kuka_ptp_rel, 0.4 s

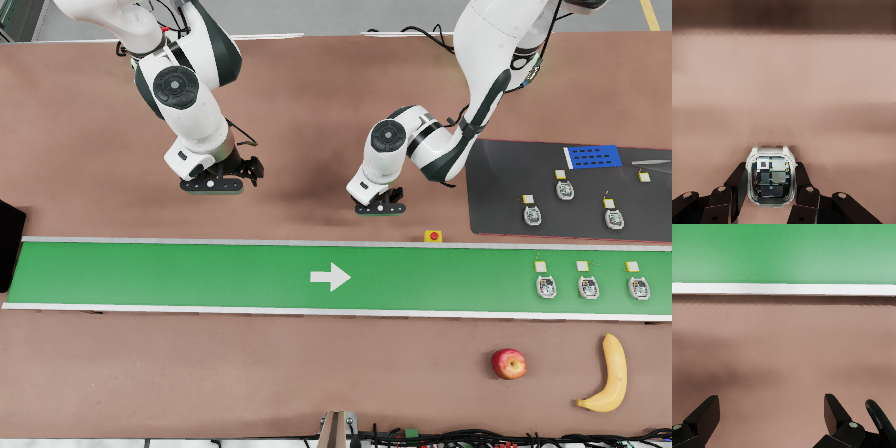R joints 27 4 5 -125 0 130 33, 453 -226 202, 0 0 -100, 1 -100 0, 89. L joints -33 33 -11 -116 12 148 -52, 433 114 13, 0 0 -100, 1 -100 0, 42. Camera 859 22 1055, -33 -1 -94, 0 100 -2

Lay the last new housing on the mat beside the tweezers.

R: GRIP(89.6)
L: GRIP(1.1)
